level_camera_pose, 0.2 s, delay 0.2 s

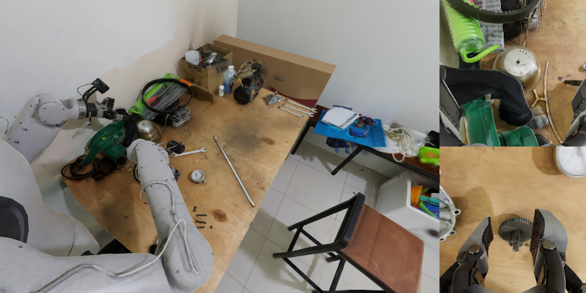R -204 690 367, 6 97 24, 90 5 -43, 43. L -444 548 623, 57 56 59, 73 -1 -69, 121. Camera 770, 0 79 61, 100 0 0
R449672342506597524590505457043 L389637406557556559573499431121

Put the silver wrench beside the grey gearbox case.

R455673356505597526582511444043
